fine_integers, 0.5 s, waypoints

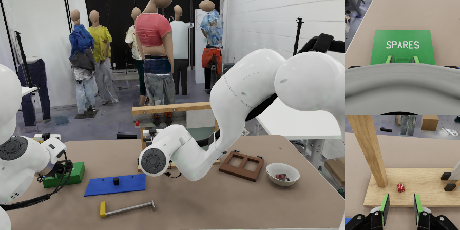R 540 59 60, 84 8 -53, 9 -100 0, 46. L 476 436 60, 68 12 -72, 18 -98 0, 45. Camera -268 -27 581, 93 1 -37, -1 -100 -4
53963,5898,5969,-27060,-1136,-14985,4619,47569,43556,5988,-28413,-2509,-11473,4481

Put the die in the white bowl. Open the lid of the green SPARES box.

54917,6121,5476,-27019,-1136,-14988,4665,47605,43533,6031,-28410,-2528,-11477,4420
